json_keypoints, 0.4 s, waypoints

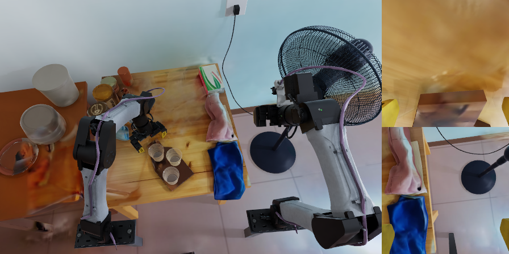R 281 -293 253, 51 1 -86, 0 -100 -1, 94. L 347 146 -8, -20 -14 -97, 58 -82 0, 93. Camera -99 -6 903, 49 -2 -87, -7 -100 -2
{"right": {"points": [219.8, -294.2, 355.8, 281.3, -236.1, 253.5, 281.4, -350.0, 252.2]}, "left": {"points": [371.4, 163.5, 108.4, 379.8, 99.9, -7.8, 314.1, 192.4, -7.8]}}

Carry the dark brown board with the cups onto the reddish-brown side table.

{"right": {"points": [219.8, -294.2, 355.6, 281.4, -235.9, 253.3, 281.4, -350.3, 252.0]}, "left": {"points": [370.6, 162.1, 107.4, 367.0, 114.9, -8.8, 324.7, 175.1, -8.7]}}
